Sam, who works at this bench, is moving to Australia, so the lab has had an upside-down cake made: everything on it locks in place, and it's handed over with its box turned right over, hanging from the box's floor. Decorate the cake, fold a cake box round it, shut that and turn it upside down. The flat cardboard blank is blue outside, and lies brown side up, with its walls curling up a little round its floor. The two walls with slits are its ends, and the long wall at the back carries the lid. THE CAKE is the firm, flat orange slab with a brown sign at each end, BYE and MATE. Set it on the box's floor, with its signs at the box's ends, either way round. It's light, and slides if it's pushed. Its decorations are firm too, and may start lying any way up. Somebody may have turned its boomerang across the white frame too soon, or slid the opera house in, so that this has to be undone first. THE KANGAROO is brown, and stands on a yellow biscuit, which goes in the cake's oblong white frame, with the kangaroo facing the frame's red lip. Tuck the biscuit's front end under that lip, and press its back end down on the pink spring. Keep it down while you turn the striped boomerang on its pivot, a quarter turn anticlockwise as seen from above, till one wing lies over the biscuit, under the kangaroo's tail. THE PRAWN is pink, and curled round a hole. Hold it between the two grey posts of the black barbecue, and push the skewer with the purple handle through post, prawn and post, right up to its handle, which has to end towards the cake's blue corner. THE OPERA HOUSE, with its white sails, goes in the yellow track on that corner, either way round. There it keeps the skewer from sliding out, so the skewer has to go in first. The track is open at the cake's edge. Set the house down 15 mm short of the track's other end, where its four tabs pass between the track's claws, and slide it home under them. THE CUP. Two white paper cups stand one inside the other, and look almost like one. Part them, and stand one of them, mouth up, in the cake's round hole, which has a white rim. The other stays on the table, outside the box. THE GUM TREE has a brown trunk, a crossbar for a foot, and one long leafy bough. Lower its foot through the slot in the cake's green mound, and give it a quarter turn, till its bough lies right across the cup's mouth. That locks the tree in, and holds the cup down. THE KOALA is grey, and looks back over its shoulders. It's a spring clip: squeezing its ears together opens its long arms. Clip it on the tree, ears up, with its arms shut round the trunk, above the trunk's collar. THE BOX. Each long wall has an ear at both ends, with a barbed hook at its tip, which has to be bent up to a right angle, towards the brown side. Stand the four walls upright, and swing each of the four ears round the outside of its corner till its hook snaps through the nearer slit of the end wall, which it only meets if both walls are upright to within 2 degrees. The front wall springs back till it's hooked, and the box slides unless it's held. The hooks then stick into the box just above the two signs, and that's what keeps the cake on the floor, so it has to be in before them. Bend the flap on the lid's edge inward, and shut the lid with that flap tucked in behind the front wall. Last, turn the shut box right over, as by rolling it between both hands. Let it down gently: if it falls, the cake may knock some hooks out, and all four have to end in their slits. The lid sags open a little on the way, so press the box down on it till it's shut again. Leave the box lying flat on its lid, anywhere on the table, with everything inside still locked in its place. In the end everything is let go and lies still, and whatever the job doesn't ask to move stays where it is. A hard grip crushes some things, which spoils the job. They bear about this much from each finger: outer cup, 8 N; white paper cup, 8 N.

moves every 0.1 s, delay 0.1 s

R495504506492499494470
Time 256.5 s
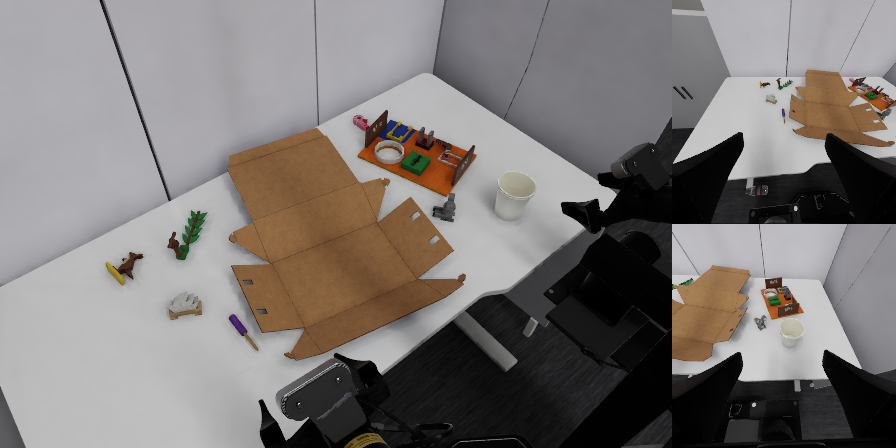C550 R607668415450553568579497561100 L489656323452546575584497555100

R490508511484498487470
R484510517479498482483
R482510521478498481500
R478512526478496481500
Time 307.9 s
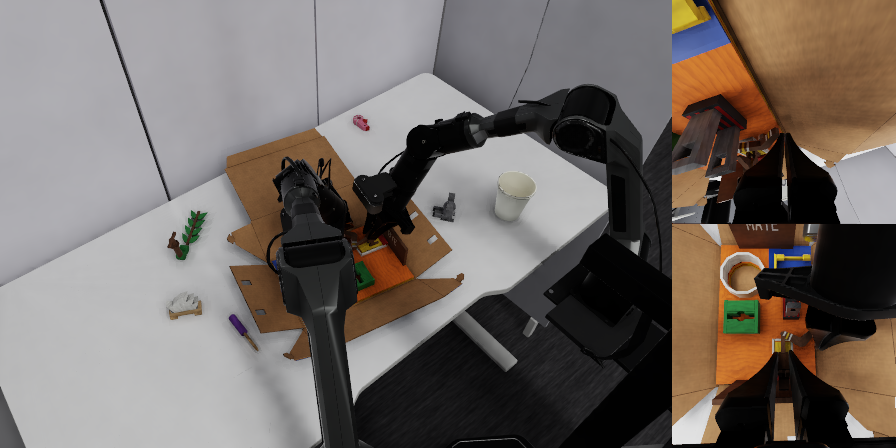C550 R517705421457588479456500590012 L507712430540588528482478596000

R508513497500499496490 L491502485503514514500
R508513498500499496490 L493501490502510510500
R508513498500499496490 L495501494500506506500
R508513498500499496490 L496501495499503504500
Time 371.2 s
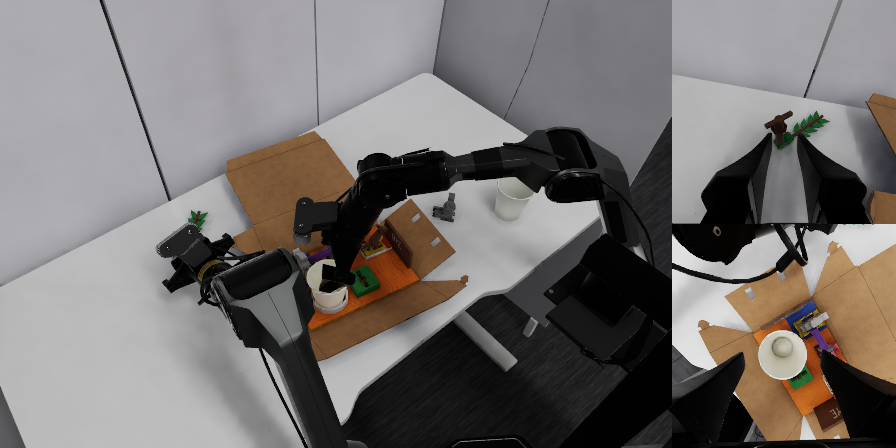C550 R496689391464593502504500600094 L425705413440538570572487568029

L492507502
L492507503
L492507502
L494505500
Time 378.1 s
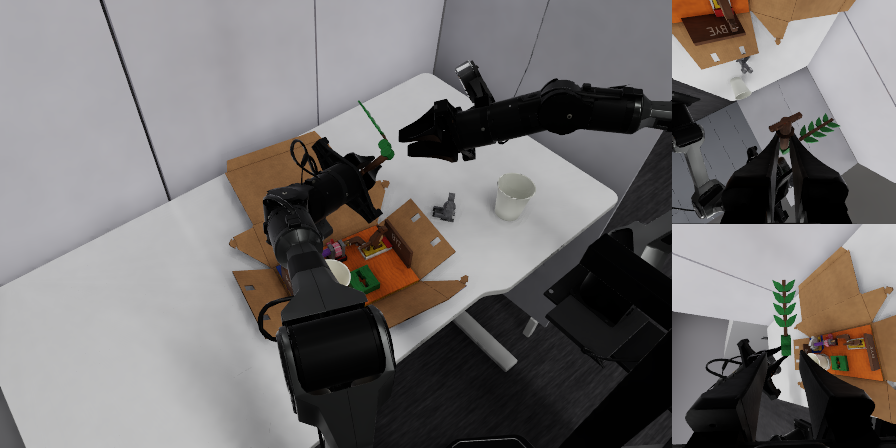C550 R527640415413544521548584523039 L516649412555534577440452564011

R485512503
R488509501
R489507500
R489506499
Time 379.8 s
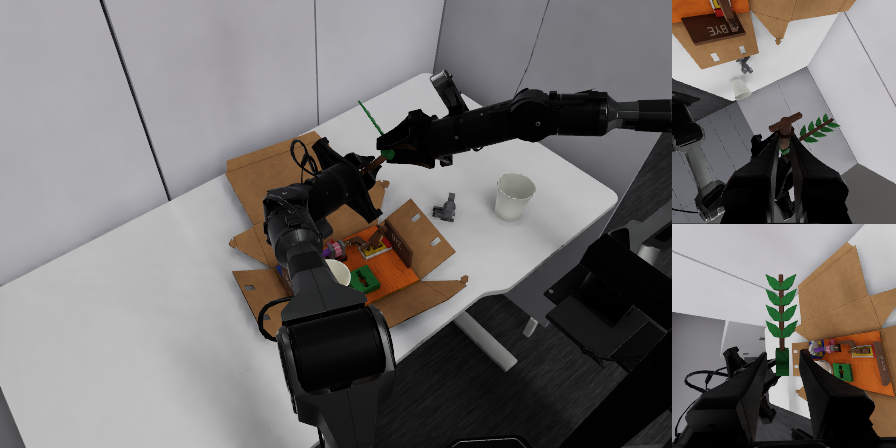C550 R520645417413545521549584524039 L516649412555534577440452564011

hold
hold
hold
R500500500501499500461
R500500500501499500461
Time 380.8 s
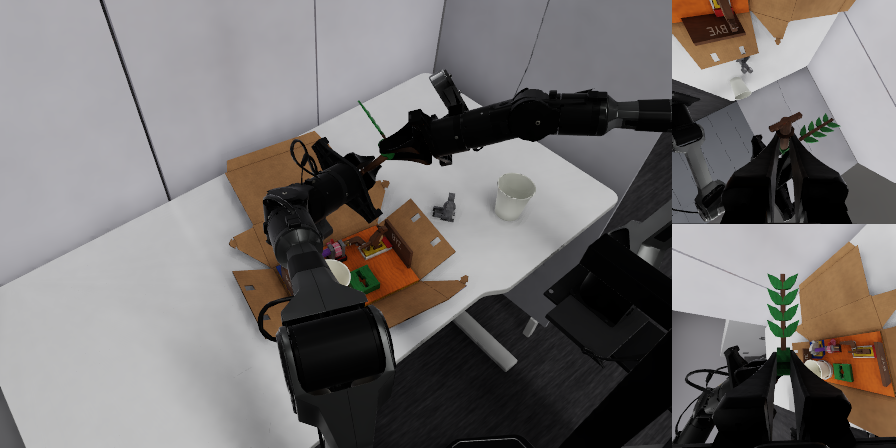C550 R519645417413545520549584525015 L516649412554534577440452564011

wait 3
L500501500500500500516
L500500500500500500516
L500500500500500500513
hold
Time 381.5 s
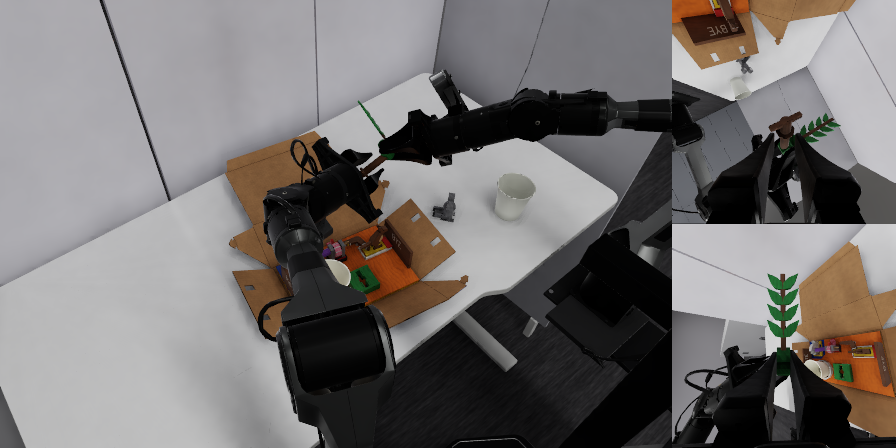C550 R519645417413545520549584525015 L516649412555534577440452564025

hold
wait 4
L493497490
L488493483
L485493479
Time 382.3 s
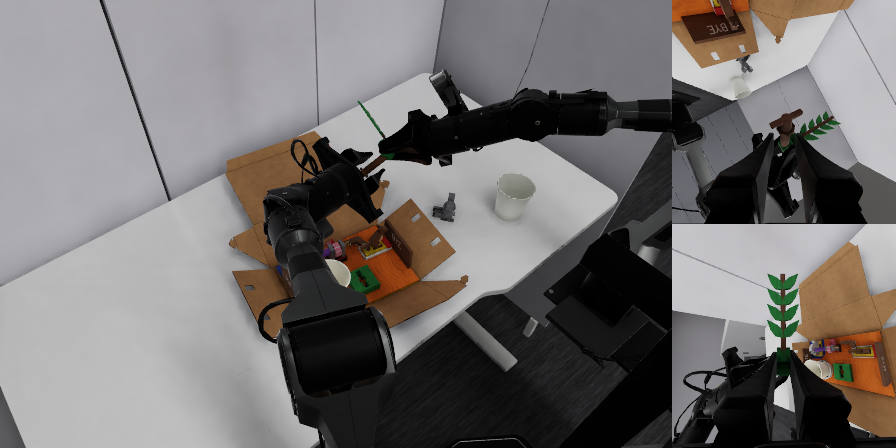C550 R519645417413545520549584525015 L516647410555533577440451564026

L487498485
L489500487
L490501488
L491501488
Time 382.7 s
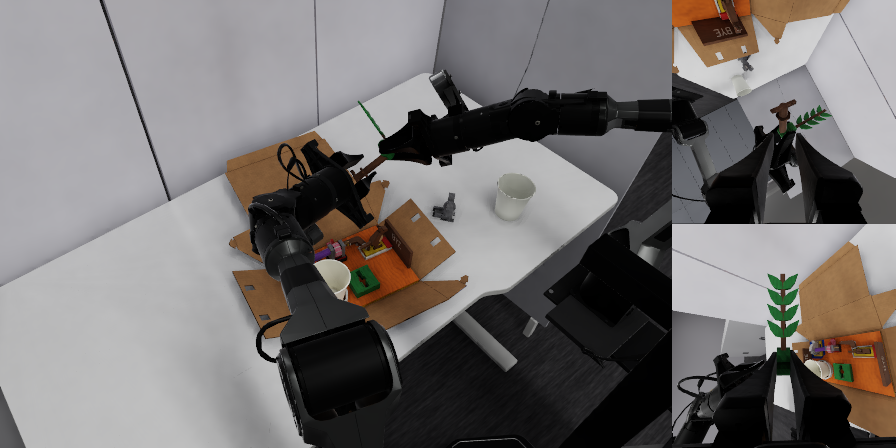C550 R519645417413545520549584525015 L513645406555532577440451563026

L491501489
L492502490
L492502491
L493502491
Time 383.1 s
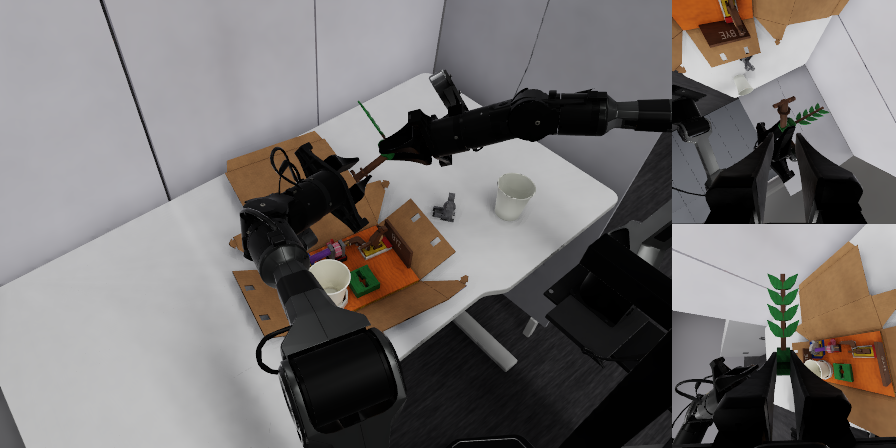C550 R519645417413545520549584525015 L511644403555532577440451563026

L493502491
L494502493
L495503496
L497504498
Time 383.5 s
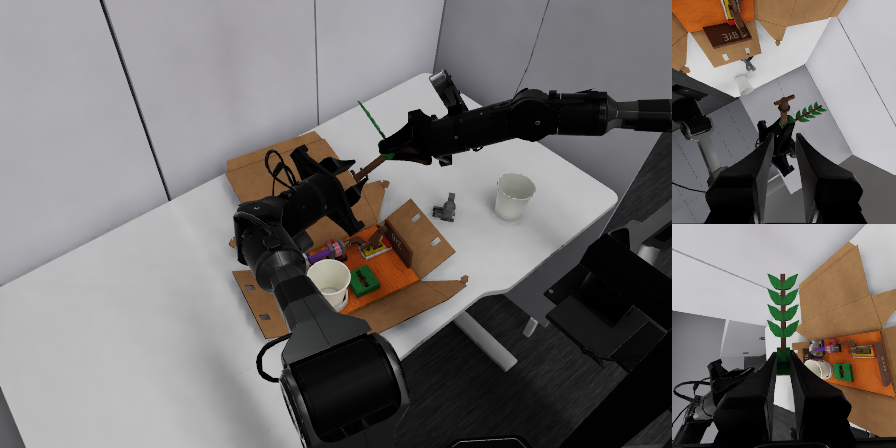C550 R519645417413545520549584525015 L509643401555532577440451563026

L497504498
L497504498
L497504498
L498504499
L499503499
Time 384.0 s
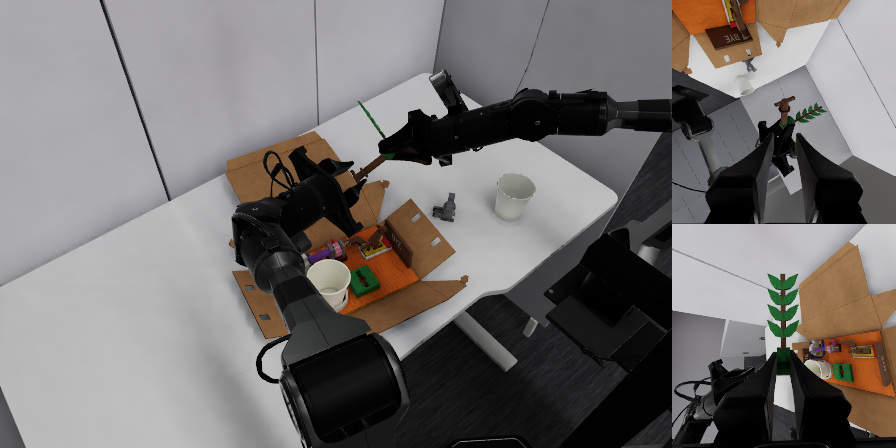C550 R519645417413545520549584525015 L509644401555533577440452564026

hold
hold
hold
hold
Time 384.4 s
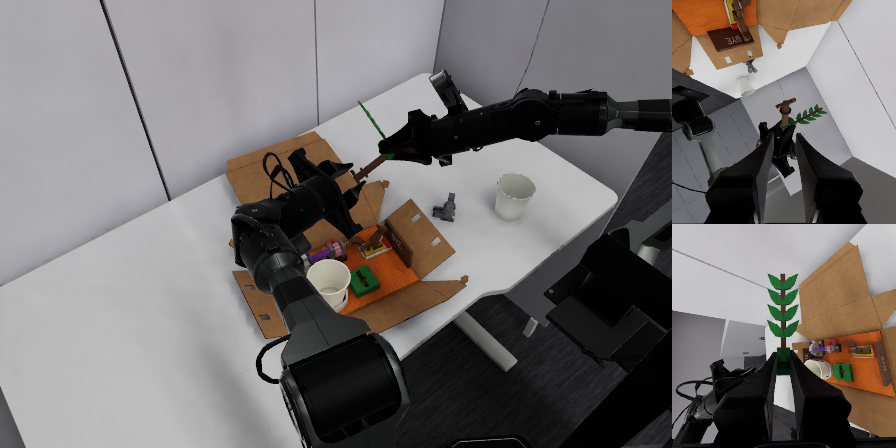C550 R519645417413545520549584525015 L508644400555533577440452564026

R497515495503500491490 L495500494504502510500
R494530490507499483490 L490501489507505520500
R492543486510499475490 L486501484510507528500
R493549487512499471490 L485502482511508530500
R494550488513500471490 L484504481511510533500
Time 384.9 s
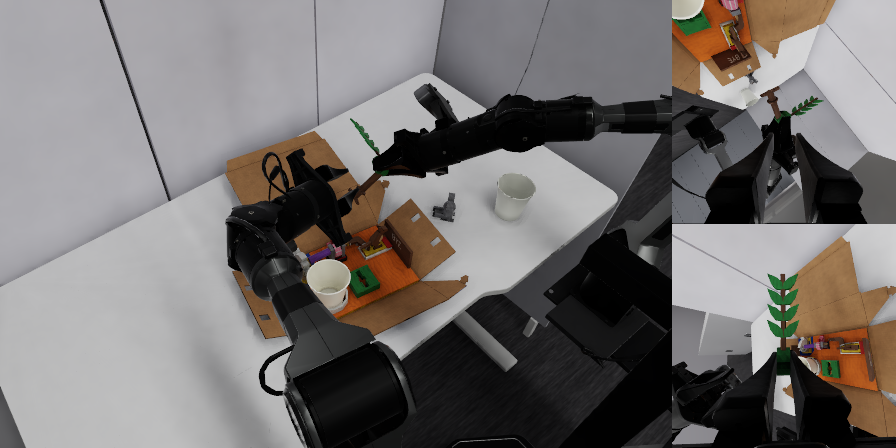C550 R517653413421558522562572532015 L505644397551539577454437563026

R495549488513500471490 L483508479511512535500
R495548488513500471490 L484512479510514534500
R496547488513500471490 L484514480509515532500
R496547488513500471490 L486514482507514529500
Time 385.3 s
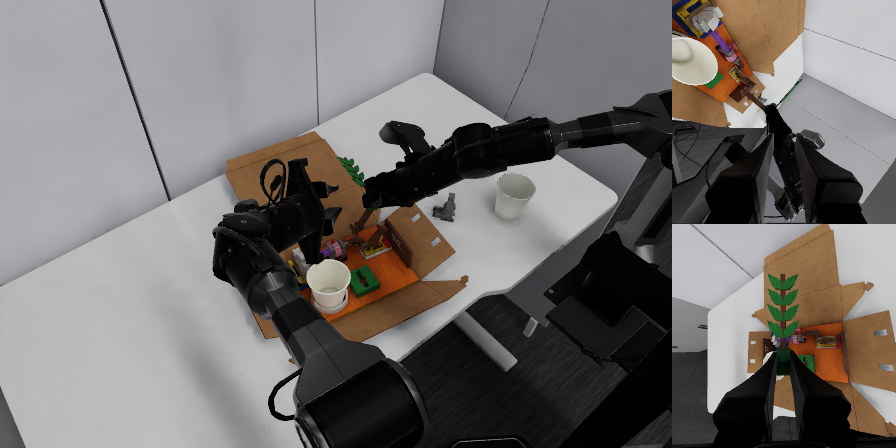C550 R514669408442575530579545541015 L500647390546548575488419558026

R497547489513500470490 L487514484506514527500
R499544490512500473490 L487515484506514526500
R500541492512499475490 L486516484505515526500
R502536495509499482490 L485518483505516526500
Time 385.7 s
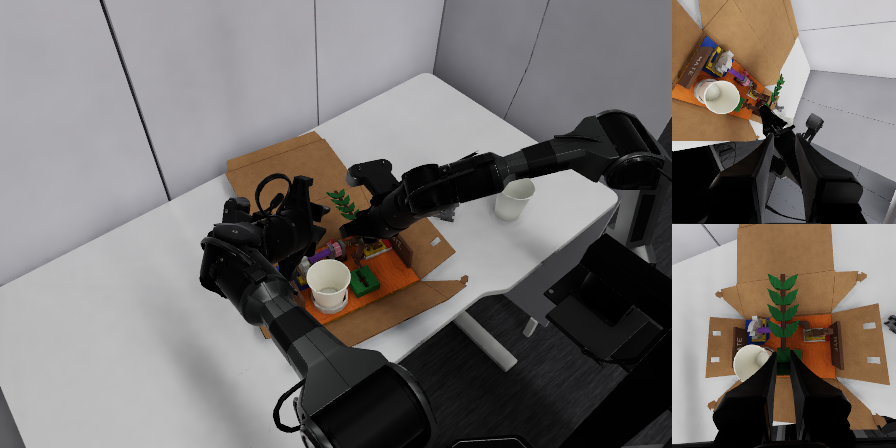C550 R511685402467585540588512546015 L494652384542557571525418551026

R503532499507499487490 L485519482505517527500
R505520502504500492490 L485520481505517528500
R505510503503501495490 L485520481505517529500
R505502503502501497490 L484520482505518529500
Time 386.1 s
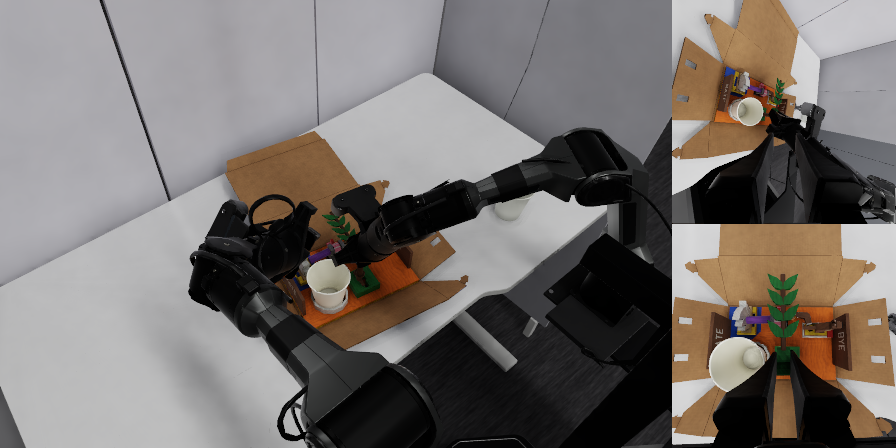C550 R510693401474587543588502548015 L490659377537565567556428540026

R505501503502501498490 L483520482505518529500
R505501504502501498490 L482520483505517529500
R505501504502501498490 L481520483505517529500
R505501503502501498490 L480520484506517530500
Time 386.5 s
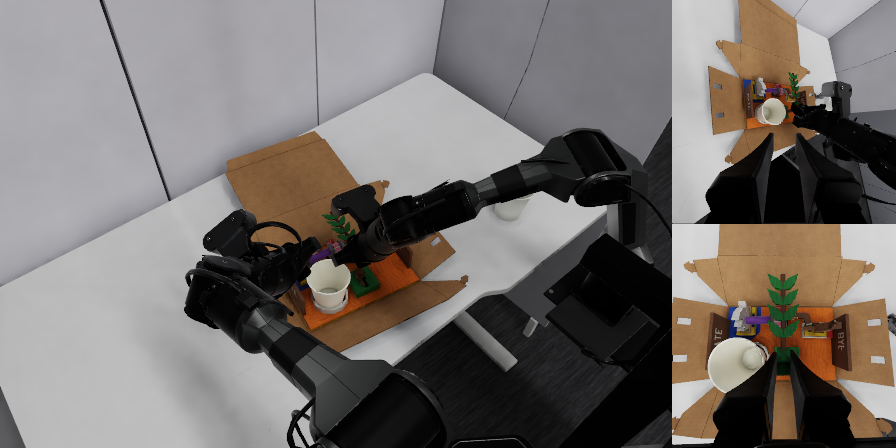C550 R510693401474586544588502548015 L485665370530572563582447522026

R504502502 L479520484506517530500
R503502501 L480520484505517530500
R502502501 L480519484505516530500
L479519484505516530500
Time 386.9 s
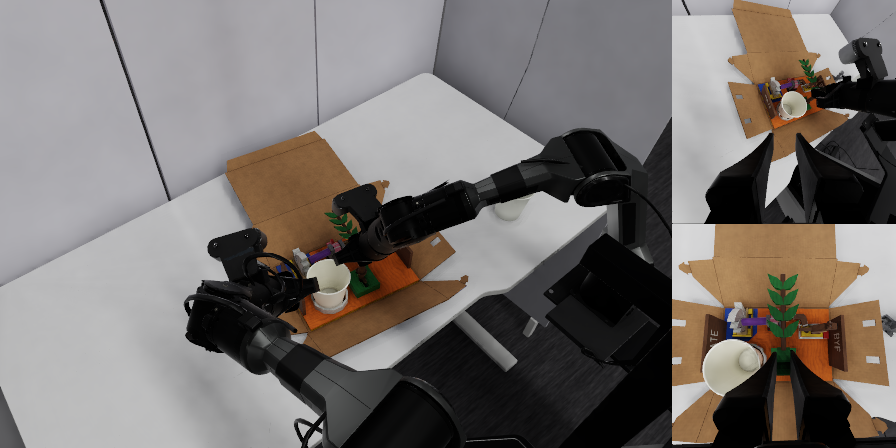C550 R511693402476586545588500547015 L481671365521576562595470504026

L479519483505517530500
L484513489504511521500
L490506496503506512500
L494500501502501505500
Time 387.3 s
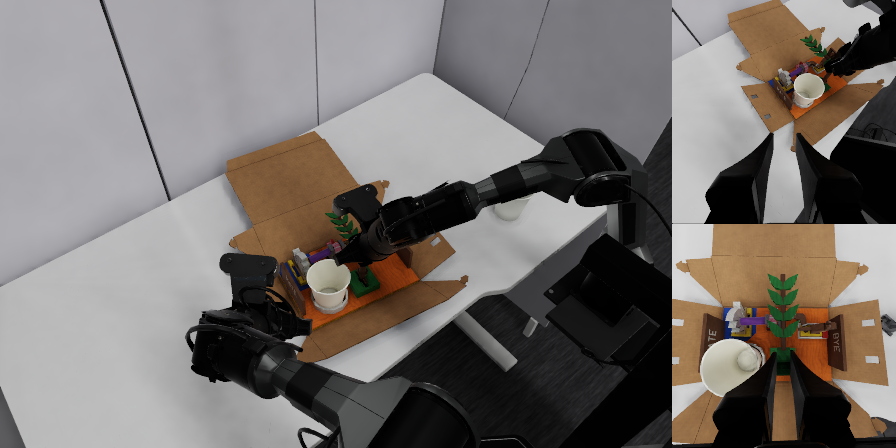C550 R511693402476586545588500547015 L476677359511577562599497486026

L496498503
L496498503
L496498503
L497498503
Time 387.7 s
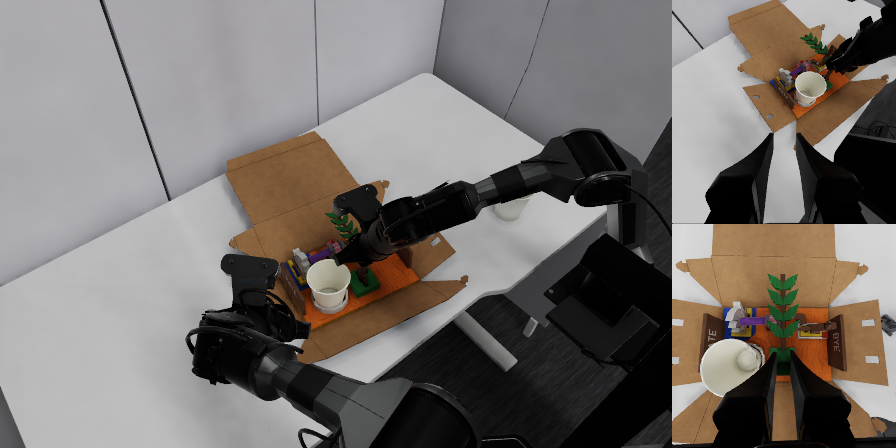C550 R511693402476586545588500547015 L475677359510577563599499485026

L498499502
hold
hold
hold
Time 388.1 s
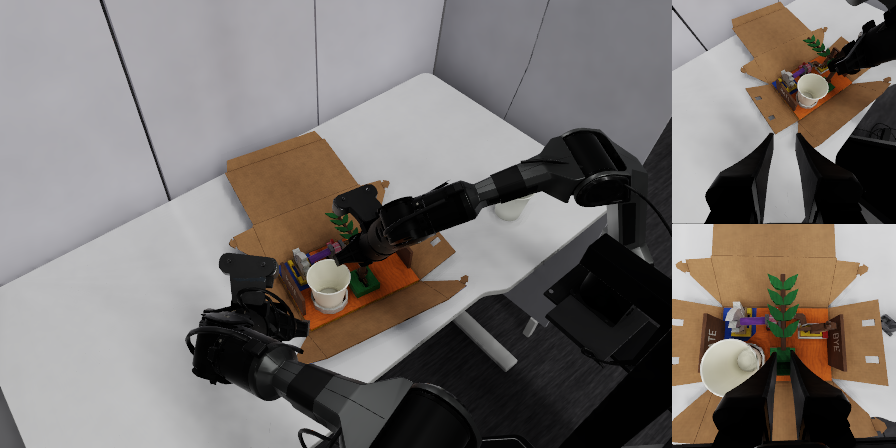C550 R511693402476586545588500547015 L475677360509577564599500487026

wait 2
R500501499
R500504499
R500506500
R500507499
R499508499
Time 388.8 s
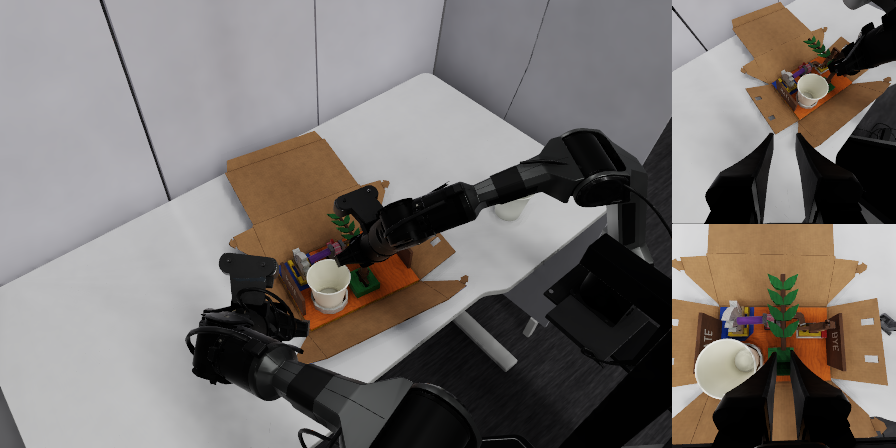C550 R512694402477586546588499547015 L475677360509577564599500486026

R499509499
R499511499
R498514498
R498516499
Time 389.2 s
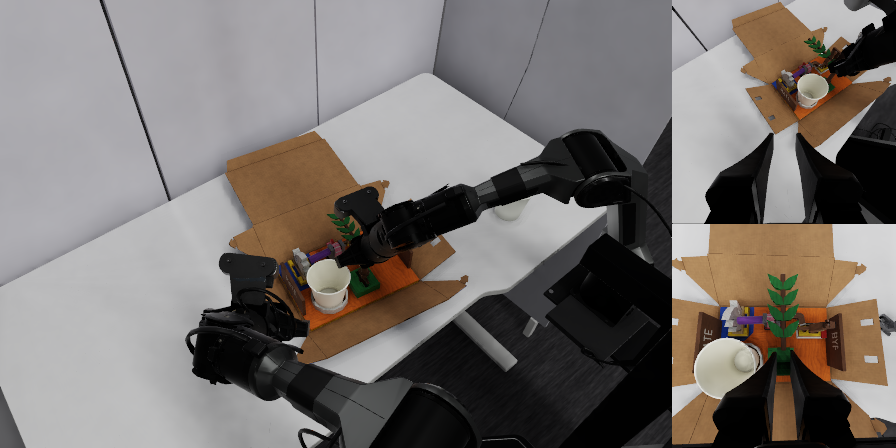C550 R512694402476585546588499547015 L475677360509577564599500486026

R498516499
R498515499
R499515498
R499515498
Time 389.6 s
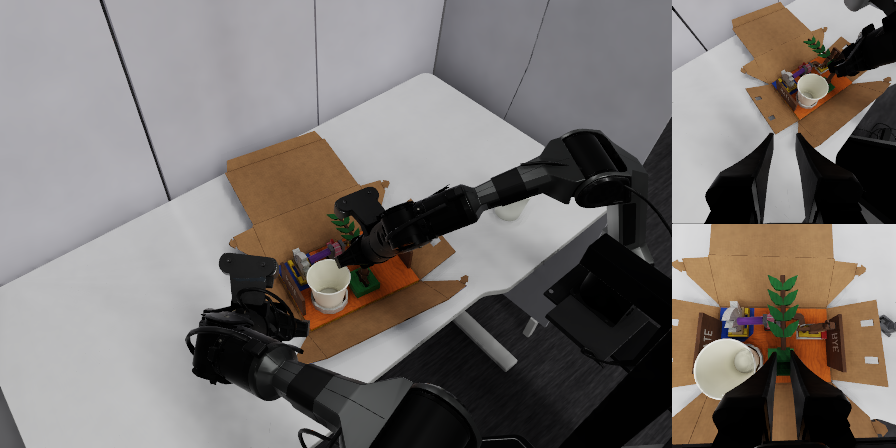C550 R512694402476585547588499547015 L475677360509577564599500486026

R499515498
R498515498
R498515498
R499515498
R499511498
R499507498
R499504498
R499500498
R499500498
R499501498
R497501497
R495502497
R497501497
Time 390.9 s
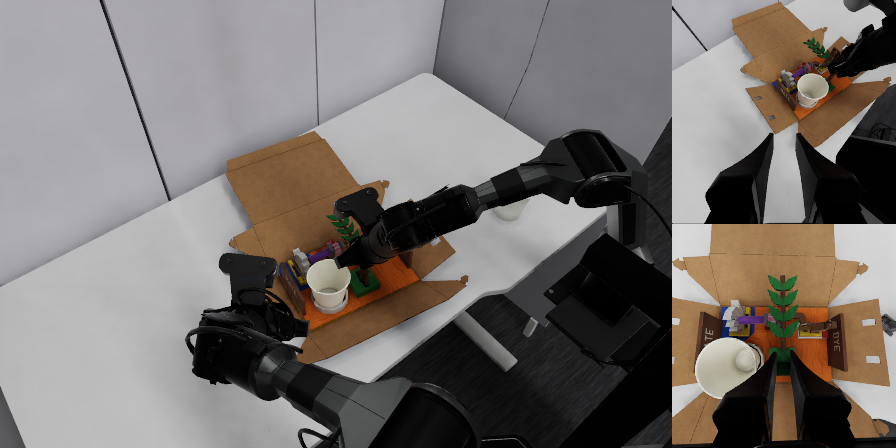C550 R512694402476585546588499547015 L475677360509577564599500486026

R498500498
R500499498
R502499498
R502499500
R503499501
R503499502
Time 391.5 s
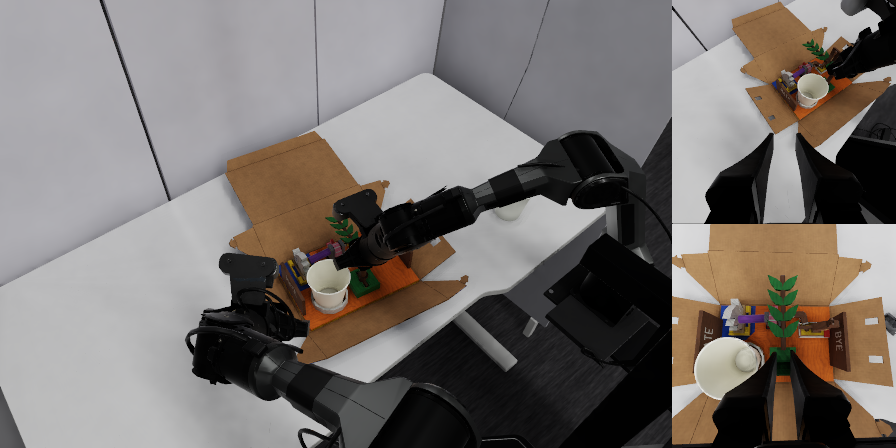C550 R511695402476586546588499547015 L475677360509577564599500486026

R502498502
R500498502
R499497502
R499499502
R499500501
R499502501
R499504500
R500506500
R501507500
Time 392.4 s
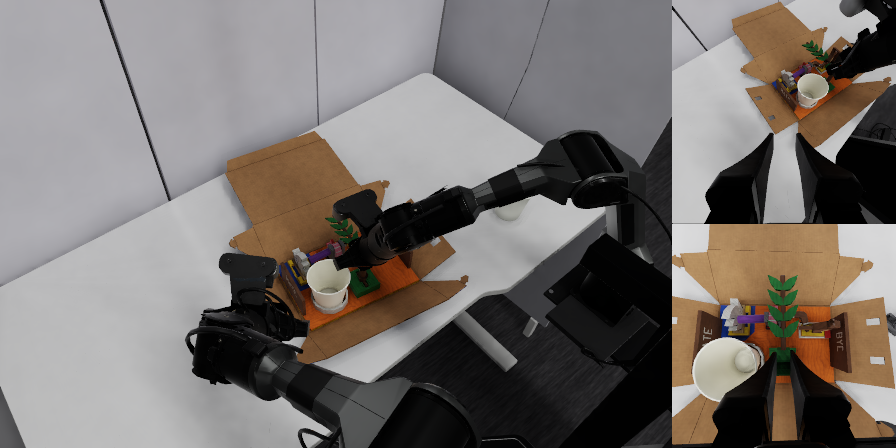C550 R511696402476586545588499548015 L475677360509577564599500486026

R501507500
R501508500
R501506500
R501504500
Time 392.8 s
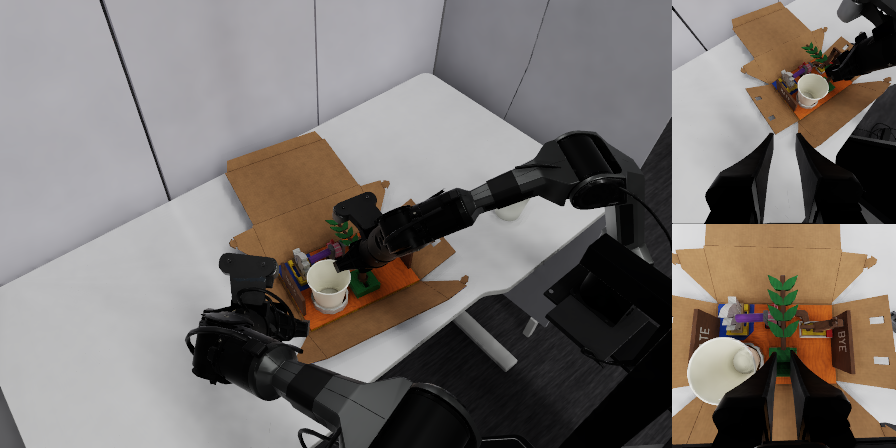C550 R511697402476586545588500547015 L475677360509577564599500486026

R501502500
R501502500
R501502500
hold
hold
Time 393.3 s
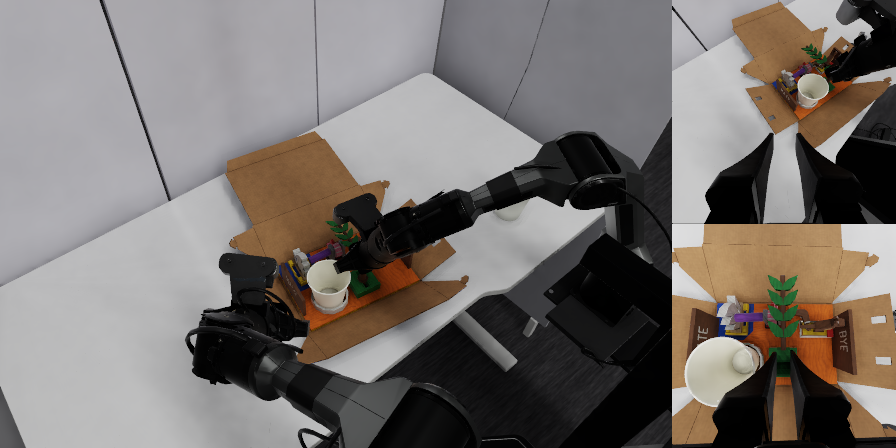C550 R511698402476586545588500547015 L475677360509577564599500486026

hold
R500501500500493499490
R499501499500485499490
R499501499500479499490
R498500498500476499490
R498501498500476499490
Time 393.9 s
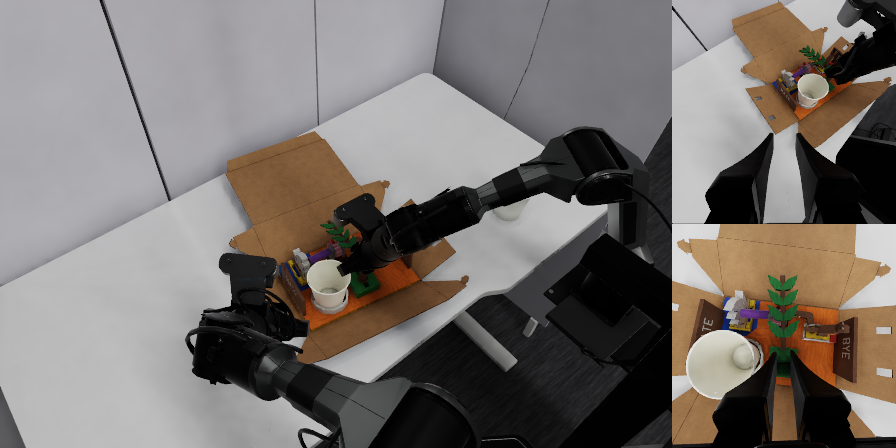C550 R511698402470586541580500559015 L475677360509577564599500486026

R498500498500475499490
R499500498500476499490
R499501498499476499490
R499501498499476499490
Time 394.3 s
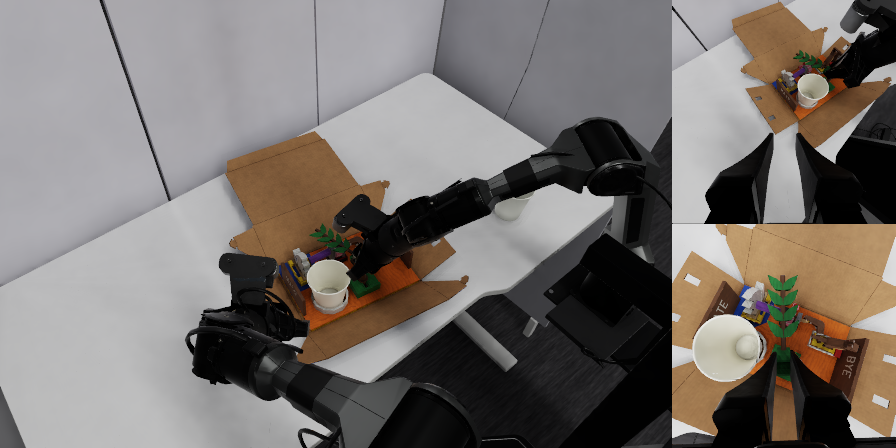C550 R510698401460586532561499579015 L475677360509577564599500486026

R500500498499476499490
R500500498500477500490
R500500497500477500490
R501501497500477500490
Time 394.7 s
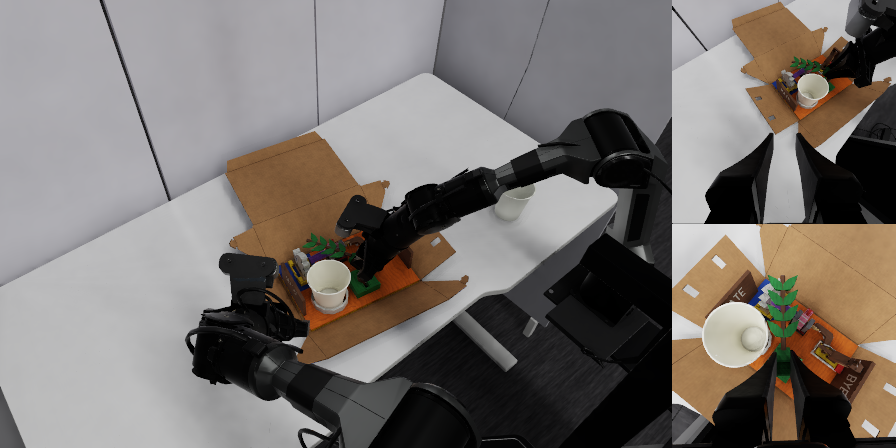C550 R510698400454586521539499592015 L475677360509577564599500486026

R501501497500476499490
R501501497500476499490
R501501497500476499490
R501501497500476499490
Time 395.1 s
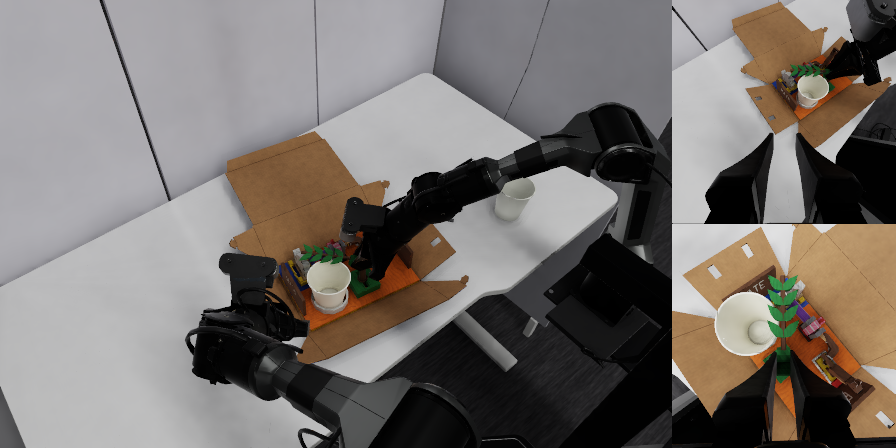C550 R509698399450586508514499599015 L475677360509577564599500486026

R502501497500476500490
R502501497500476500490
R502501497500476499490
R502501497500476499490
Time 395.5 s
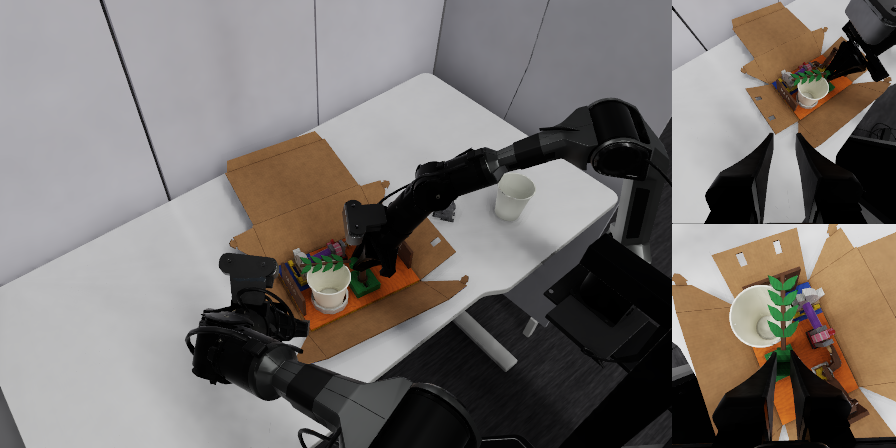C550 R510698398449586495487498599015 L475677360509577564599500486026

R502500497499476499490
R501500498499476499490
R501500498499475499490
R501500499499483500490
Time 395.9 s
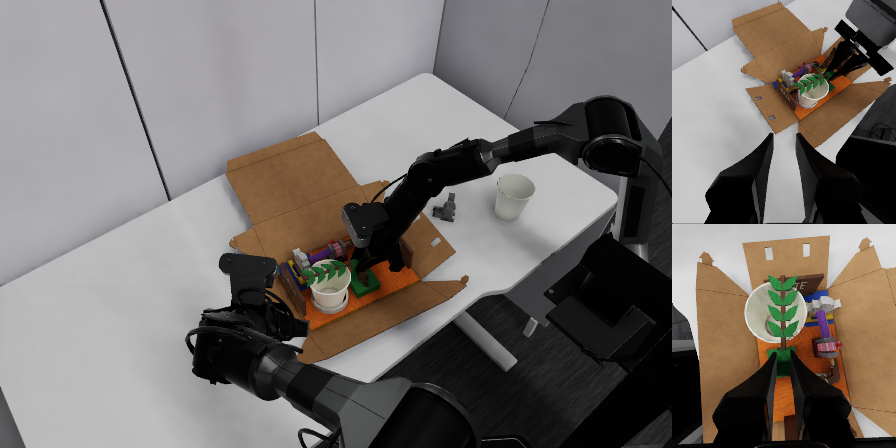C550 R510698397453586482463499593015 L475677360509577564599500486026

R501500499499490500490
R501500499499496499490
R500500500
hold
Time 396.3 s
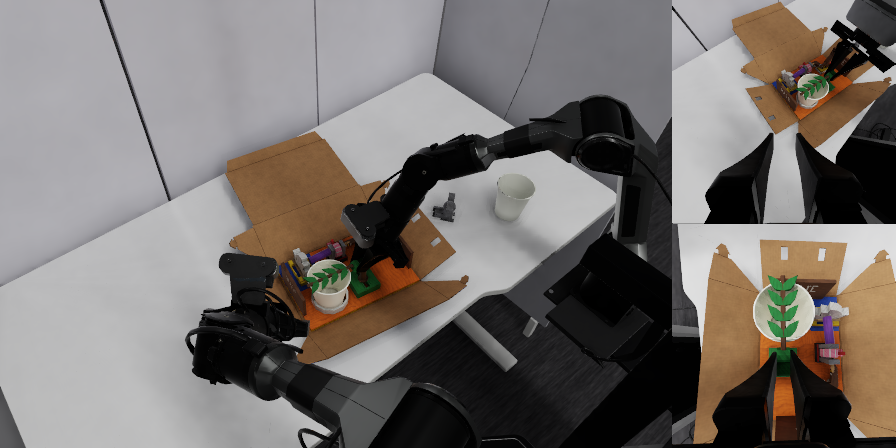C550 R510698397455586477453499588015 L475677360509577564599500486026

hold
hold
hold
hold
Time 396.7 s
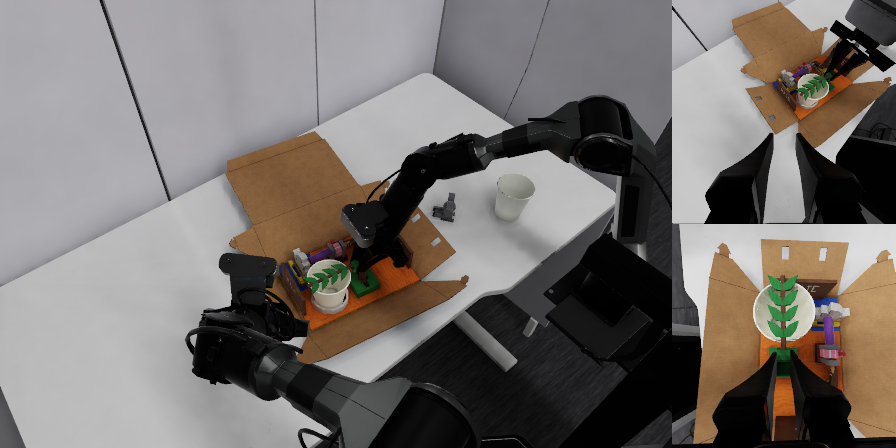C550 R510698397456586477452499588015 L475677360509577564599500486026

hold
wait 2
R500500500500500500516
R500500500500500500516
R500500500500500500513
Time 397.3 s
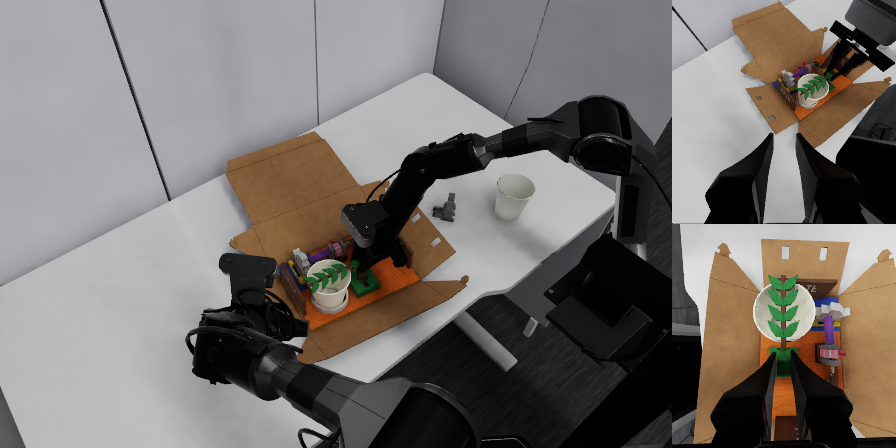C550 R510698397456587476452500587023 L475677360509577564599500486026

R498498501
R498497501
R498497501
R498497501
R498497501
R503489503
R507480505
R511473507
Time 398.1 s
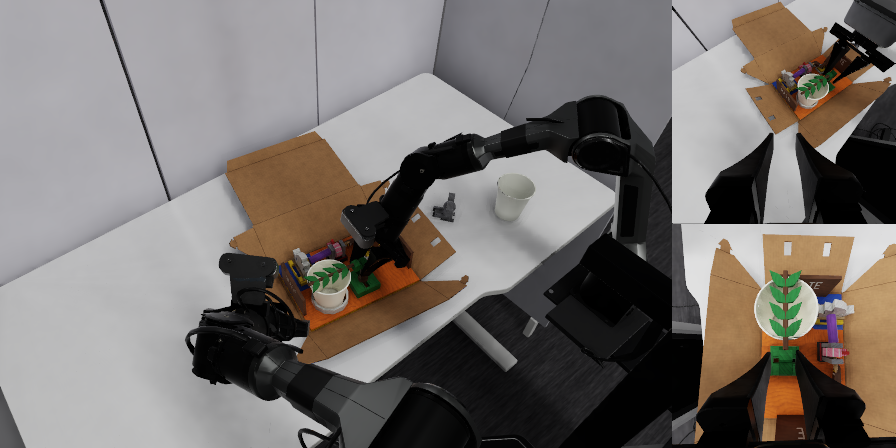C550 R511697398456587476452500588029 L475677360509577564599500486026

R515471507
R512480504
R507489502
R503495500
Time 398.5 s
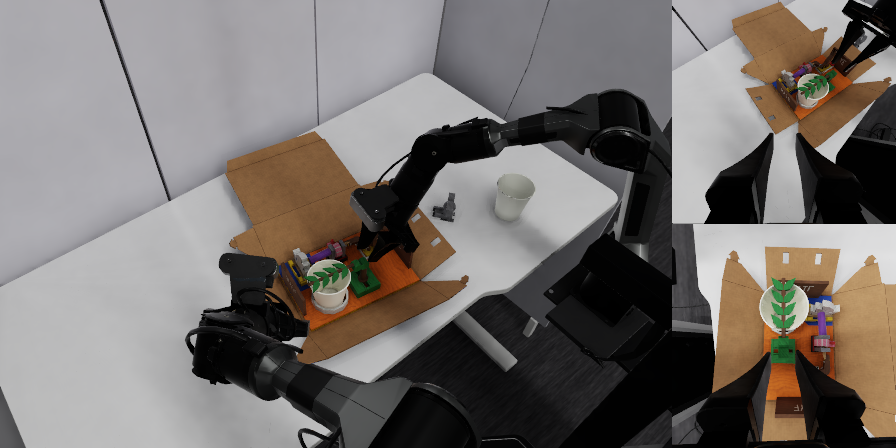C550 R514691399456587475451500587029 L475677360509577564599500486026

R502496500
R502496500
R502496500
R501497500
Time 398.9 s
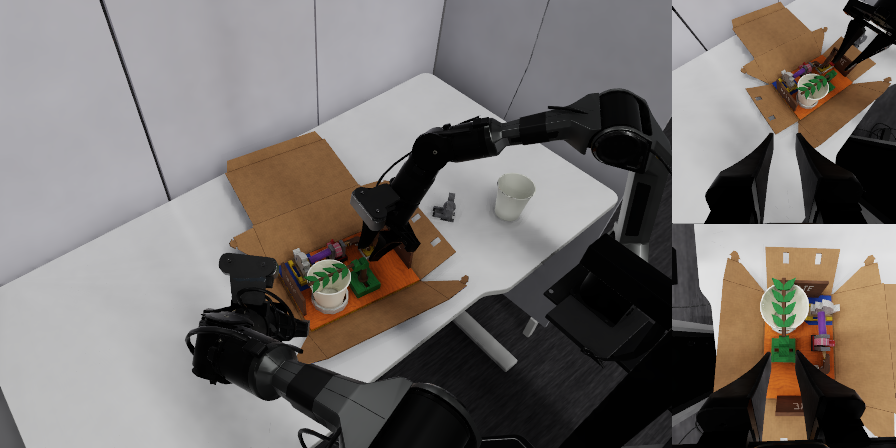C550 R515690399457587475451500587029 L475677360509577564599500486026

R500498500
hold
hold
R511501510500505500540
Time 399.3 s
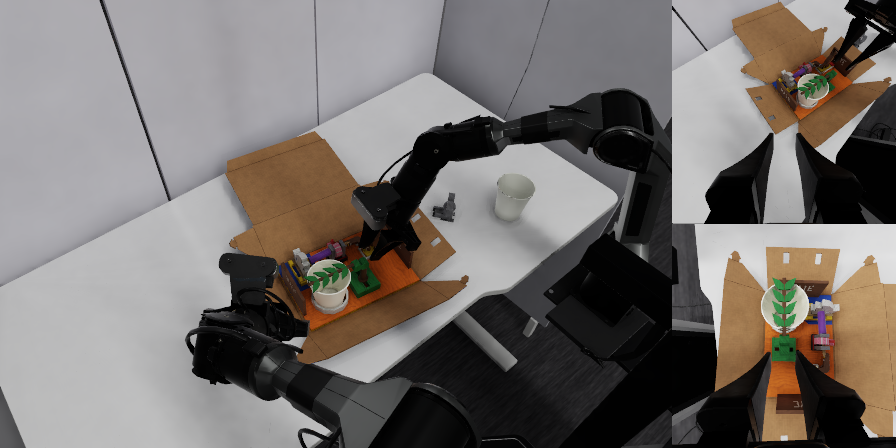C550 R515690399457587476451500587029 L475677360509577564599500486026

R523502520500510498540
R530505527500514497528
R531506530500516497508
R532507531501516497500
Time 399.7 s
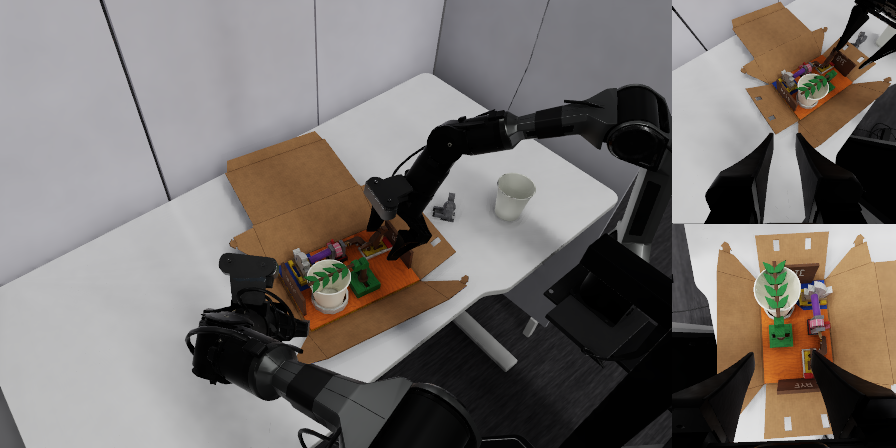C550 R522690405457588479460502592071 L475677360509577564599500486026

R532507530501515498500
R532507531501515498500
R532507531501515497500
R532506530501515497500
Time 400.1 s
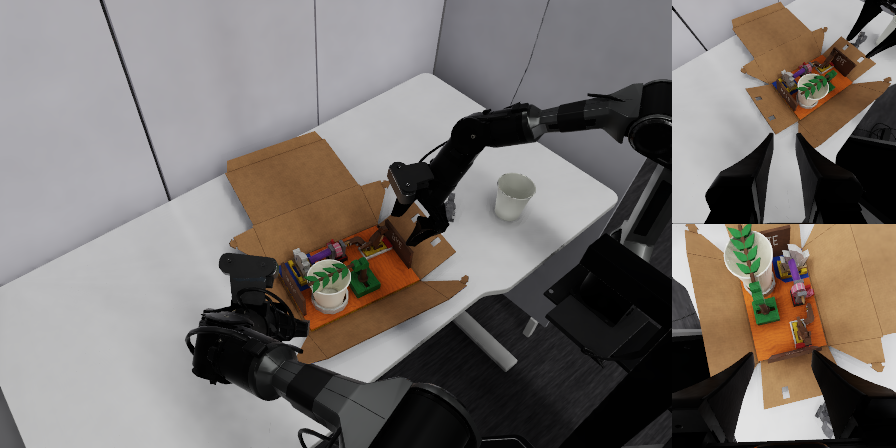C550 R533691415457589487477503597071 L475677360509577564599500486026

R533506530501515497500
R533507530500515497500
R533507530500515497500
R533507530501515497500
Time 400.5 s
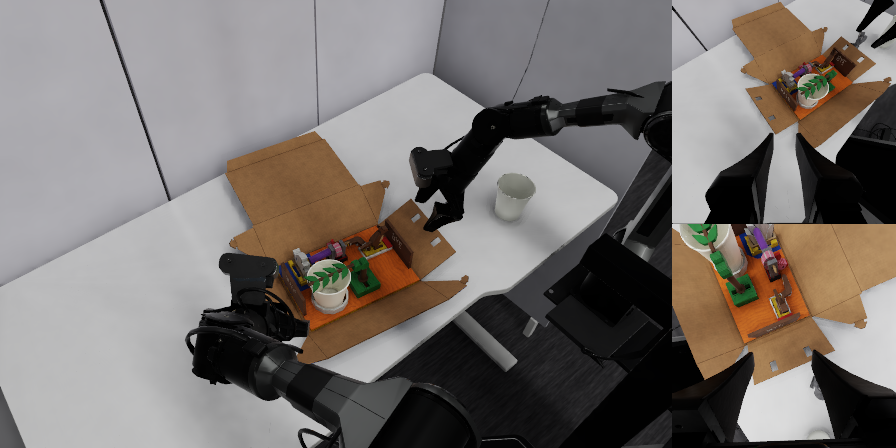C550 R543692424458591495493503600071 L475677360509577564599500486026

R533506529501515497500
R531506527501514497500
R522505520500510498500
R519505516500508498500
